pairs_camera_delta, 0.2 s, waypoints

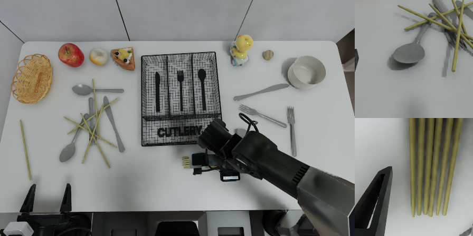R 134 130 642, -1 25 97, -4 -97 25, 54. L -340 189 570, -1 -92 38, 100 -4 -7, 92. Camera 699, 1 -27 -96

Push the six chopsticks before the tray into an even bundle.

R: position x=-4 y=-3 z=+3 rotation rx=-1.6 ry=+0.5 rz=-0.1 grip=+1
